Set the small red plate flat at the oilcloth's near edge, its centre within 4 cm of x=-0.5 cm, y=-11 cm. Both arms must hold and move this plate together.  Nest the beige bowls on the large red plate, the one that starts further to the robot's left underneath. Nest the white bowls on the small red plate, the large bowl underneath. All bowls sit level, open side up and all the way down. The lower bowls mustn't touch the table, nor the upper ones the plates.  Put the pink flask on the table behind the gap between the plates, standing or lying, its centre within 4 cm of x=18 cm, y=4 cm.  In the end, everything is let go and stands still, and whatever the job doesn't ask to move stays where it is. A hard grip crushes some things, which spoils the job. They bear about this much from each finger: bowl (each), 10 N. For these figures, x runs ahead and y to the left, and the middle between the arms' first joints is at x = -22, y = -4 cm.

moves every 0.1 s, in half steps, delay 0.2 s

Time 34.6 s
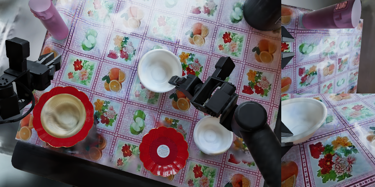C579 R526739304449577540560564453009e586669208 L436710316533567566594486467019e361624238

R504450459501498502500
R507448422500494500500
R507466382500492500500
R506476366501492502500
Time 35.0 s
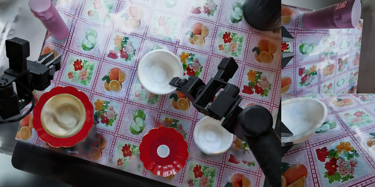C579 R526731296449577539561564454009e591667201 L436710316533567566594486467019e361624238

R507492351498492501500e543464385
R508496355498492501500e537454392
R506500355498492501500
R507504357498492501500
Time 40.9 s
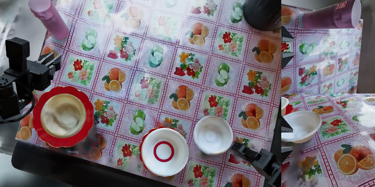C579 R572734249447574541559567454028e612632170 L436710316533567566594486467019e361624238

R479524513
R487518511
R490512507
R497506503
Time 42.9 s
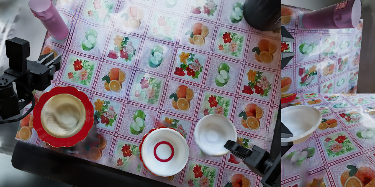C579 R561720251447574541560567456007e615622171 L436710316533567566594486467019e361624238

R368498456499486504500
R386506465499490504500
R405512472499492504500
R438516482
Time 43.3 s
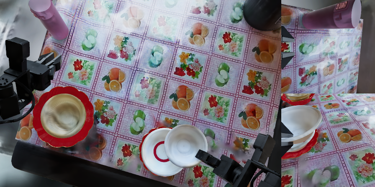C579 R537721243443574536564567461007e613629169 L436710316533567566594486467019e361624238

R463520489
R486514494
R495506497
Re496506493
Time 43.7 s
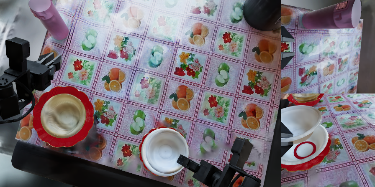C579 R529724240441573535563568463007e610638166 L436710316533567566594486467019e361624238

hold
hold
hold
R499510503
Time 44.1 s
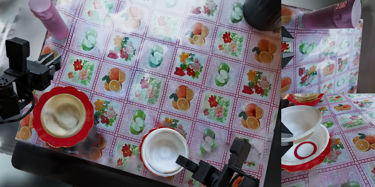C579 R528724240441573534563568463007e609640166 L436710316533567566594486467019e361624238

R497522503499500498500
R495530504499500496500
R494534506
R495528504
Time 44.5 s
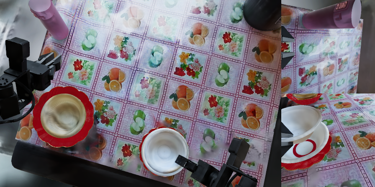C579 R528728240443575534564567463007e607643165 L436710316533567566594486467019e361624238

R498524501497500499500
R500516500
R499512503
R498506501
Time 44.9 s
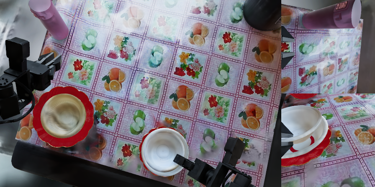C579 R528733241443575533565566462007e605647165 L436710316533567566594486467019e361624238

hold
hold
hold
R498498501501500502508
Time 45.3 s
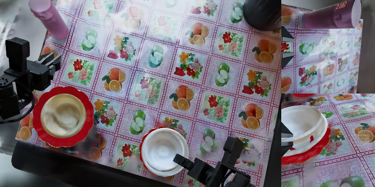C579 R528734241444576533565565462007e605648165 L436710316533567566594486467019e361624238

R498494501501500502508
R502496499500500500506
R503494497
R512490492
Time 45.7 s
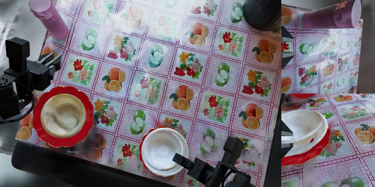C579 R528733241443575533565566462014e605647165 L436710316533567566594486467019e361624238

R521484487
R532474481
R538466475
R536464476
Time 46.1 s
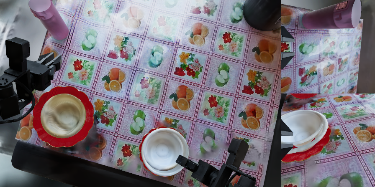C579 R533729238443575534565566462014e609638166 L436710316533567566594486467019e361624238

R531466478
R515480487
R504494492
R497498497
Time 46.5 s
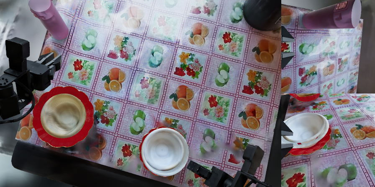C579 R538724235444575534565566462014e613628168 L436710316533567566594486467019e361624238

hold
hold
L490494514503498501540
L477488526507496502540
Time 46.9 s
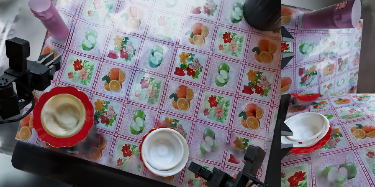C579 R538724235443575533565566462014e613627168 L436710316533567566594486467019e361624237

L453478557518494505540
L437472579526490509540
L439478585524490509540
L453488578521494506534
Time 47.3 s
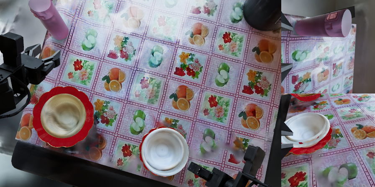C579 R538724235443575533565566462014e613627168 L428707326528560575595493470072e362624239

L474502557512496505519
L487514538506498505508
L497510518
L497508503
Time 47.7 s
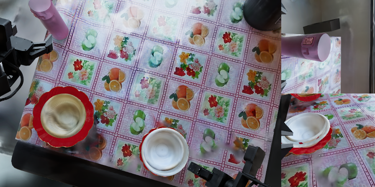C579 R538724235443575533565566462014e613627168 L422705339523553582596499473106e364622245

L497504499
hold
hold
hold
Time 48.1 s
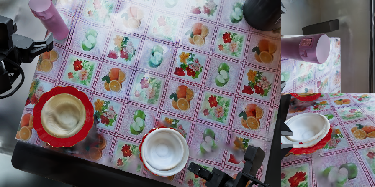C579 R538724235443575533565566462014e613627168 L422706339523553582596500473106e366622249

L504508511
L507516523
L514528537
L517538547
L518536549
L514532544
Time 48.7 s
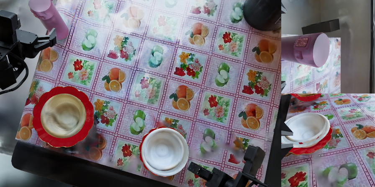C579 R538724235443575533565566462014e613627168 L424711347523553582596499474106e371622258

L510524537
L510520530
L507514521
L505510515
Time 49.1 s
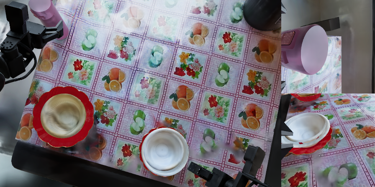C579 R538724235443575533565566462014e613627168 L426716354523553582596500473106e378624266

L503504510
L501500504
hold
hold
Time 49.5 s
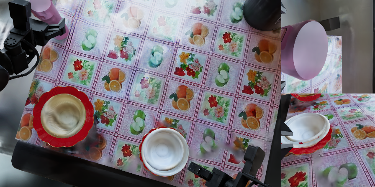C579 R538724235443575533565566462014e613627168 L427718356523553581596500473106e381625269

L503496501500498500460
L503496503500498500460
L504496501499500498460
L504496501499500498460
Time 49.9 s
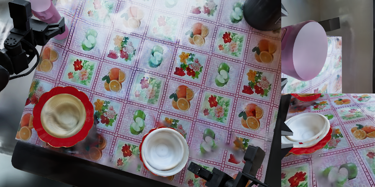C579 R538724235443575533565566462014e613627168 L427718356522553582597500474081e381625269

L502498499500500500460
L500498500500500500460
L500498500500500500460
L500498500500500500460
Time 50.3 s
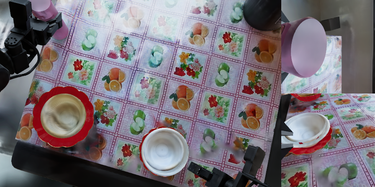C579 R538724235443575533565566462014e613627168 L427718356522553581596500474063e381625269

hold
hold
L502482499
L506466498
L535452478502504499490
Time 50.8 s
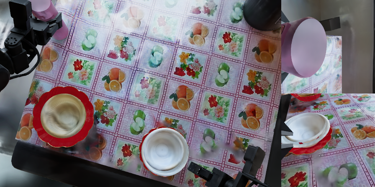C579 R538724235443575533565566462014e613627168 L427717356522554581596500474063e380624268

L564448458502510499490
L593464437499514498490
L601476430499514498490
L611494420499518498490
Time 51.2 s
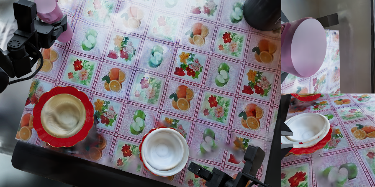C579 R538724235443575533565566462014e613627168 L440708346527554580595500468063e378621267

L613498420499518498490
L612504418499516498490
L612504418500518500490
L615502419499518498490
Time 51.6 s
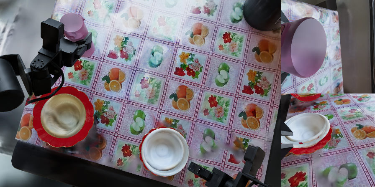C579 R538724235443575533565566462014e613627168 L459708332534553577591500459063e382622271

L615502419499518498490
L613506420499518498490
L609512421497516499490e564540530
L590520433497514499490e557544522
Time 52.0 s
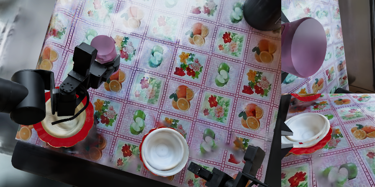C579 R538724235443575533565566462014e613627168 L481708317543553573586501449063e393626278

L577526444499512498490
L545530469500506500490
L526528483
L507516496
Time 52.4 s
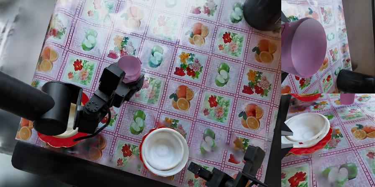C579 R538724235443575533565566462014e613627168 L495714306548554569582500443063e403633282

L506504498
L504498501
L504498501
L504498501
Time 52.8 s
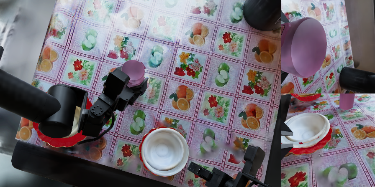C579 R538724235443575533565566462014e613627168 L496716305548554569582500443063e405635282

L504498501
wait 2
L501504502
L500510500
L502512499
L502514499499502498490
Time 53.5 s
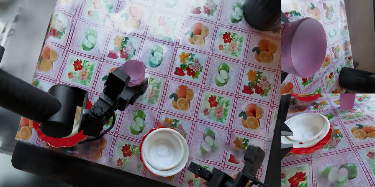C579 R538724235443575533565566462014e613627168 L496716306548554569582500443063e406636282

L502512499
L499514498
L500500500
L500500500500500500490
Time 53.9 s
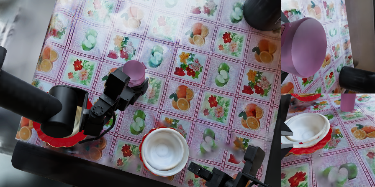C579 R538724235443575533565566462014e613627168 L497718306550552569582499442063e406637282

hold
hold
L498502501500500500540
L498502501500500500540
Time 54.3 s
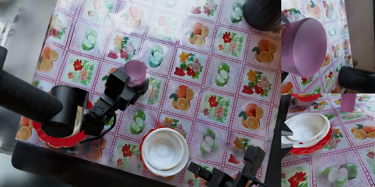C579 R538724235443575533565566462014e613627168 L497718306550552569582499442063e407637282

L497502499500500500540
L497502499500500500522
L497502499498500501507
hold
